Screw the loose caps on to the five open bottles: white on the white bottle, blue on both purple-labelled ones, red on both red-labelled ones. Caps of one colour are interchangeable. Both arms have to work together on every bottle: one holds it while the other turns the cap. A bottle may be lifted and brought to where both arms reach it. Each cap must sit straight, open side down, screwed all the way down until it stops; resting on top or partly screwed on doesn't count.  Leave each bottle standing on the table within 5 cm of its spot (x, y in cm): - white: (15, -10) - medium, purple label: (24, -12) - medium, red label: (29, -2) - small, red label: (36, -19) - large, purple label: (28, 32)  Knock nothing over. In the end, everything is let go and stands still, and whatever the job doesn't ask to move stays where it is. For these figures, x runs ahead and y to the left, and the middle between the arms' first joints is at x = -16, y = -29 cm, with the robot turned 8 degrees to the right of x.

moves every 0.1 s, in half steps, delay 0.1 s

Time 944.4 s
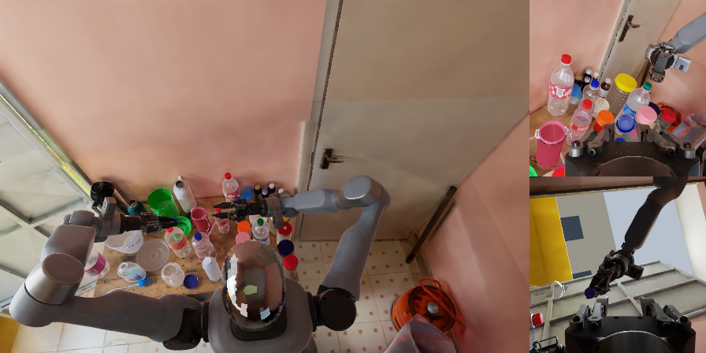C556 R445748378407471478523407527044e575707370 L413755374578555530553466422029e383660285

R468496498490498507500 L548462505517518488490e461534475
R468496492492496507500 L546464506514516489490
R484498497494498504500 L525480503507510494490
R486496496 L521484503507508494490e478522490
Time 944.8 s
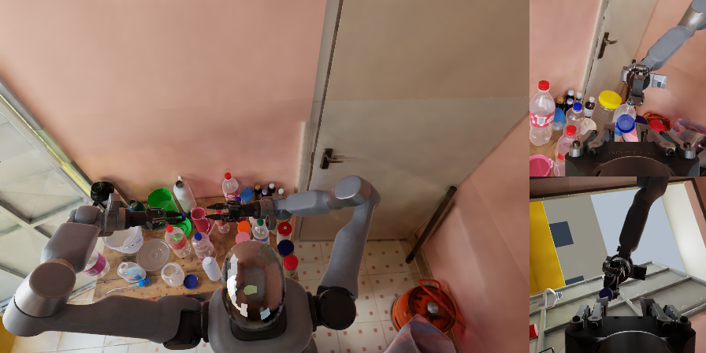C556 R440747377409466478526409532044e571711373 L421749375584547526543470415029e378664282

R485496495 L523484504507508494490e471528487
R484494493 L522482506507508494490
R487494494 L518484504506506496490
R489494495 L513490501506504496490
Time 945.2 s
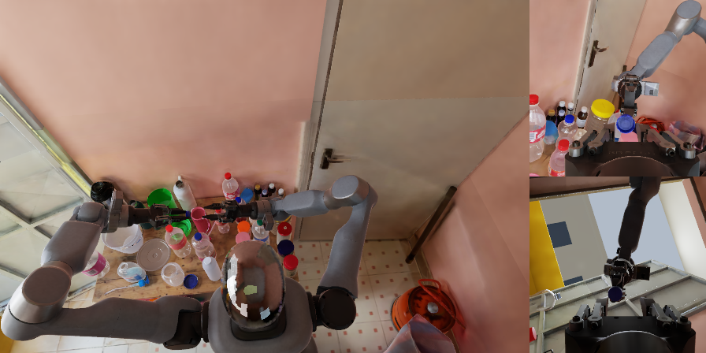C556 R438747377409466479526409533044e569711374 L425746376587543523537473411029e375668281

R491496496 L513490501504504495490e480522491
R491496496 L511490501503504497490e478524490
R490496498 L510490502503504497490
R491496496 L510490502503504497490
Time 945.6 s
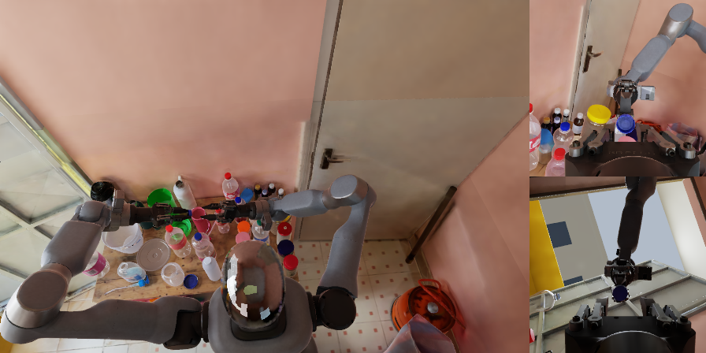C556 R436746376409466479526409533044e568711374 L428744376589541522534475409029e372671280

R493498497 L508494502
R495498498 L505496502e489514495
R496498498 Le489514495
hold
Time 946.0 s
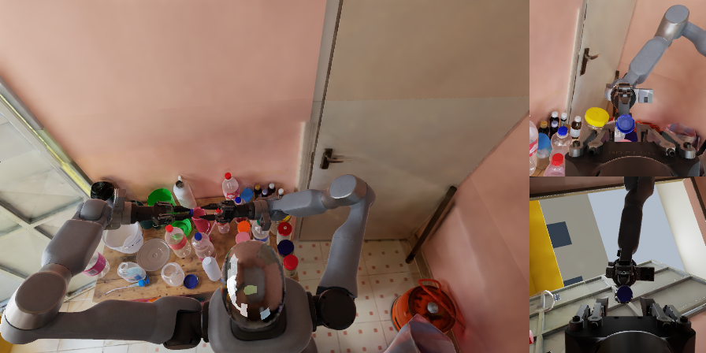C556 R435746376409466479526409533044e567710374 L429743376590540521532475409029e371673280

hold
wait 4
R488494497
R480490495502498501500
R479488493
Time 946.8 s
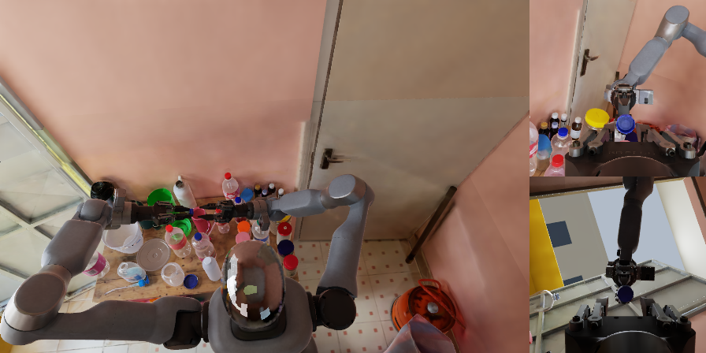C556 R434745376409466478526409533044e566710374 L429743376590539521532475409029e370673279

R486492498
R488494497
R488494497
R488494497
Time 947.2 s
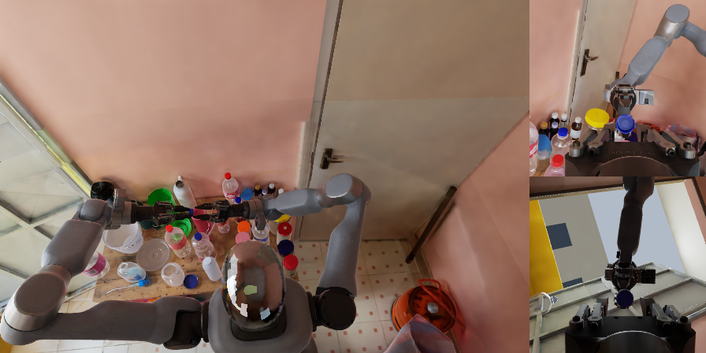C556 R430743375409465477526409532044e564709375 L429743376590539521532475409029e370673279

R488496497
R490496498
R494498499
Re506508501
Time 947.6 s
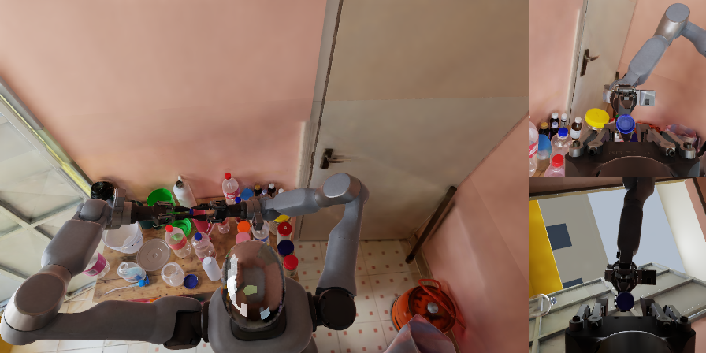C556 R428742374409465477526409532044e562709375 L429743376590539521532475409029e370673279

Re506510501
hold
hold
hold
